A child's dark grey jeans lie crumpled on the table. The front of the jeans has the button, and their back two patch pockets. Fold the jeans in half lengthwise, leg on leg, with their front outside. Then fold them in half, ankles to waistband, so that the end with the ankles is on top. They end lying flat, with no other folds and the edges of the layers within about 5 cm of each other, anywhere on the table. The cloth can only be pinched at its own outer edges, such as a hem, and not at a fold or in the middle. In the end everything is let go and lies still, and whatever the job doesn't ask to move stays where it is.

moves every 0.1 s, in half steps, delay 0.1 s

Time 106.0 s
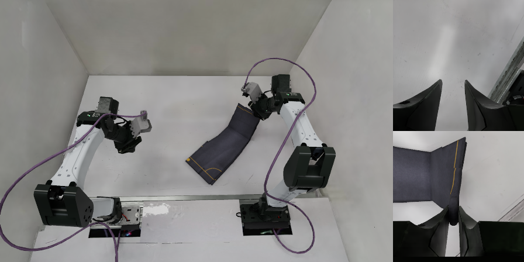C561 R569694383468581550561477576012 L444697345546587518539498408032

R471460446512514490500
R471462448512516490500
R471466448512516490500
R471470450514516489500
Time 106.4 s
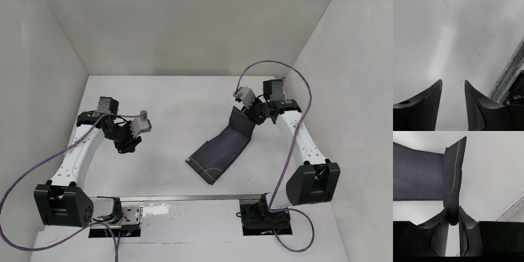C561 R561689375471580553559471575012 L444697345546587518539498408032

R473474450514516489500
R473478450514518489500
R474478454515518491500
R474482454515520491500
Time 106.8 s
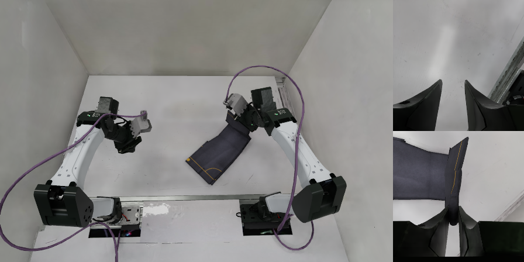C561 R552687365475579556557465574012 L444697345546587518539498408032

R476486453515520491500
R476490453515520491500
R476494453517522491500
R476496455517522493500
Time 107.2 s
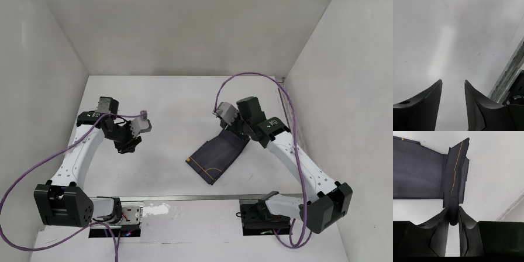C561 R545687357477578558555461574012 L444697345546587518539498408032

R477498457519524493500
R479498461519524495500
R480502463519524495500
R482506465519524495500
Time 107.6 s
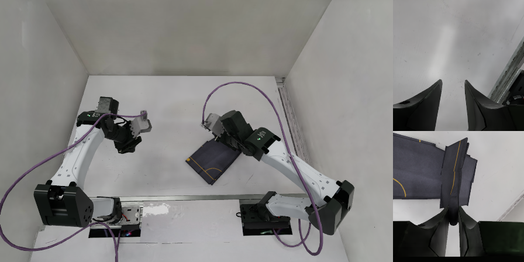C561 R537689348480577561552455573012 L444697345546587518539498408032

R482508465521524494500
R482512466521524494500
R481520469521526494500
R481526473521526494500
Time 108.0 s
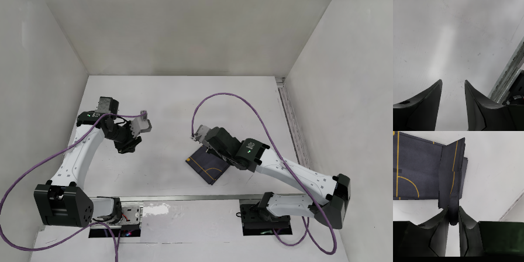C561 R530692340483574565551450570012 L444697345546587518539498408032

R482532475521526494500
R484532476522524496500
R484532478524522496500
R485534480524522498500
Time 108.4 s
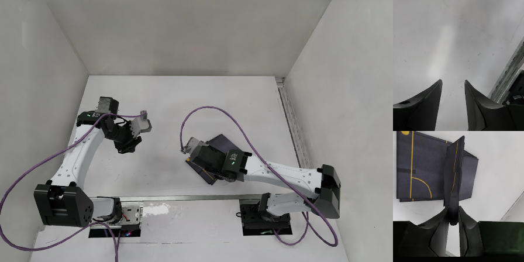C561 R524699332489573567550445568012 L444697345546587518539498408032

R483538483526520498500
R483542485526520500500
R482544489527518502500
R481544493527518504500
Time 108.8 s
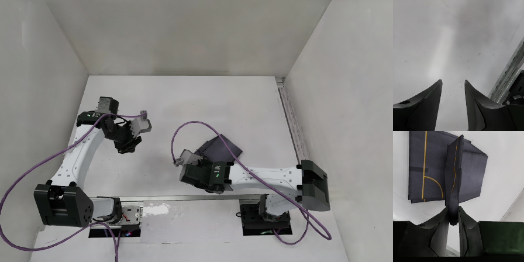C561 R520709326495571571547439564012 L444697345546587518539498408032

R481546497527516504500
R482548499529516505500
R486546502527514506500
R489540508527512506500
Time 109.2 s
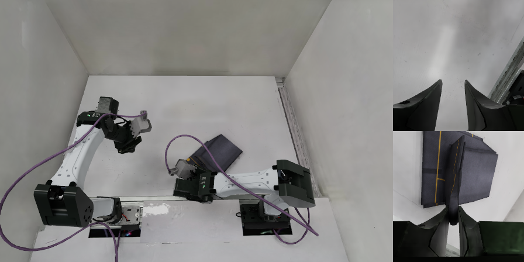C561 R517719323500567574545434560012 L444697345546587518539498408032

R492530512526512508500
R496514515524510508500
R499508516522510509500
R501504518521508507500
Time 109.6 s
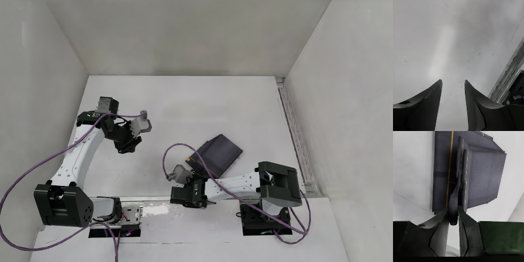C561 R516724322501566575546433558012 L444697345546587518539498408032

R503506518521508507500
R505508517521506503500
R507508515521506503500
R507508515521506503500
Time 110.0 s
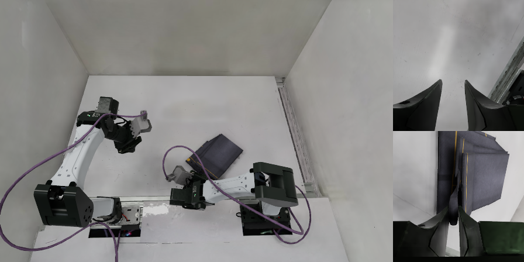C561 R515726322501564577547432556012 L444697345546587518539498408032

R507510515519506503500
R508506513517506503500
R508500513515506504500
R508496511513506506500
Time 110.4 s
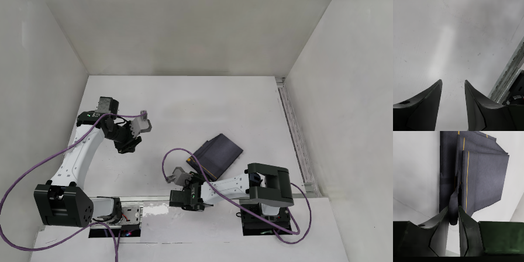C561 R515728323501562579546430554012 L444697345546587518539498408032

R508496511513506506500
R508496511513506506500
R508496511513506506500
R506494509511506504500
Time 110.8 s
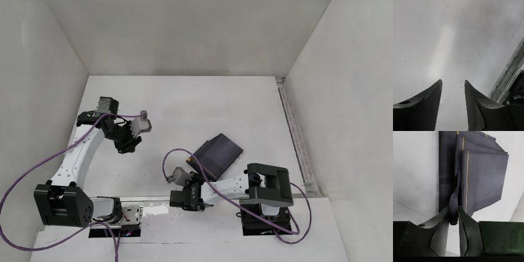C561 R516728323502561579548430553012 L444697345546587518539498408032

R503492508511504502500
R501492508508502501500
R501492506506500499500
R503494506
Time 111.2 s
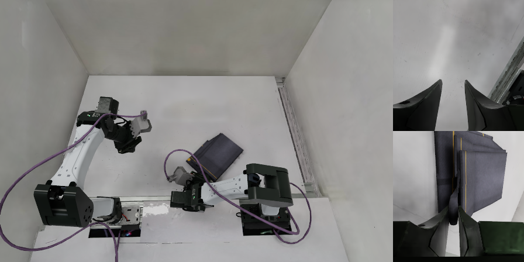C561 R516728324502558581550429550012 L444697345546587518539498408032

R503496504
R502496502
hold
hold
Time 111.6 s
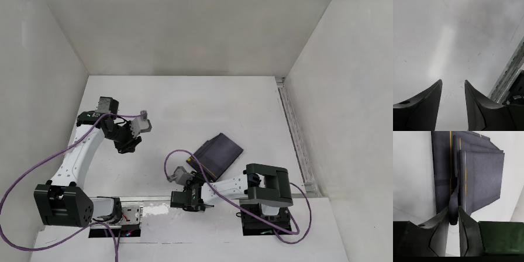C561 R516728324502557582550428549012 L444697345546587518539498408032

hold
R493502507
R486504514
R486504513500500500520
R486504511500500500520
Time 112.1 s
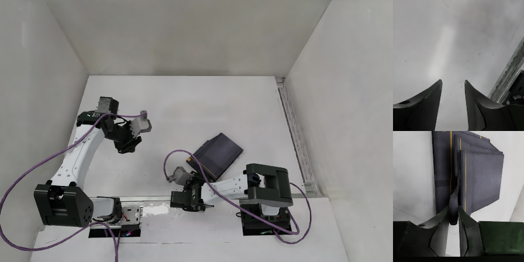C561 R515728324501557582548428549022 L444697345546587518539498408032

R489504508500502500516
R489500508
R489498508
R489496508
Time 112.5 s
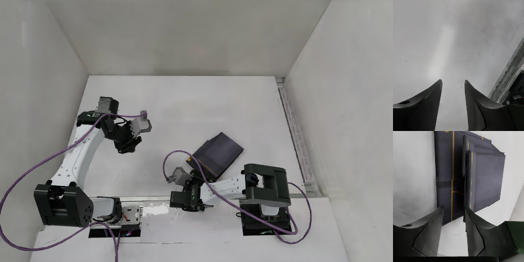C561 R515729325502557582548427549031 L444697345546587518539498408032

R491496508
R492480489
R495466470
R501450467
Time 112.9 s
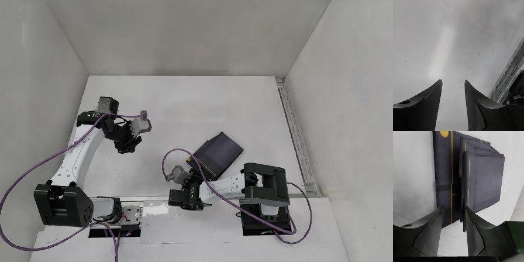C561 R513726325502557582549428549031 L444697345546587518539498408032

R511442468
R528440487
R539434506
R546436523
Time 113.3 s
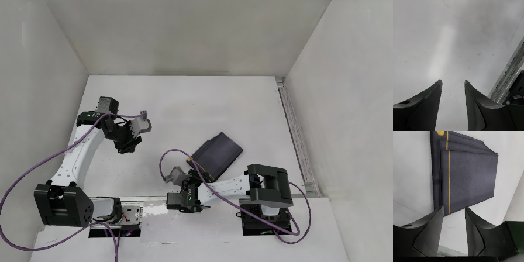C561 R514720323502557582548427549031 L444697345546587518539498408032

R555442535
R566456544
R568468541499496494500
R559474535490492500500
